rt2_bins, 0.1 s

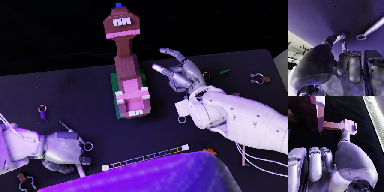R 566 -84 177, 42 91 5, -79 34 52, 94, tips -61 -40 194, -64 -156 199, -27 -77 97, -7 -80 92, 12 -87 82. L 319 204 31, -12 -4 -99, 33 -94 0, 29, tips -48 72 189, -45 115 195, -27 81 96, -7 82 90, 12 88 79. Camera 173 13 798, 42 -6 -91, -13 -99 0

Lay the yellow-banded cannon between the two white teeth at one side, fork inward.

0 128 128 128 128 128 128 0 128 128 128 128 128 128 128 128 128 128 128 128 128 128 128 128 128 127 128 128 128 168 128 128 128 128 128 128 128 128 128 128 128 128 128 128 128
